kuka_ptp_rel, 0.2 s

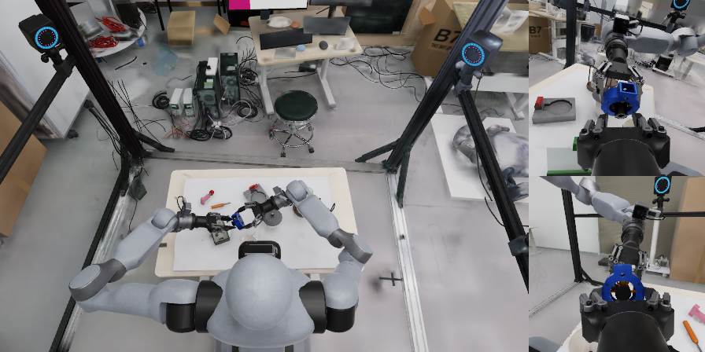R joints -19 67 -22 71 28 0 -80, 411 106 195, -34 90 -28, 93 36 1, 76. L joints 34 -20 22 -97 -56 8 50, 405 130 185, 13 -89 -43, -93 -25 25, 46. Camera -157 -11 1459, 54 0 -84, -1 -100 0

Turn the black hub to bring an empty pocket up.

R: GRIP(35.3)
L: PTP_REL {A1 -0.08, A2 -0.09, A3 0.01, A4 -0.20, A5 -0.03, A6 0.35, A7 -0.35}
L: GRIP(1.0)
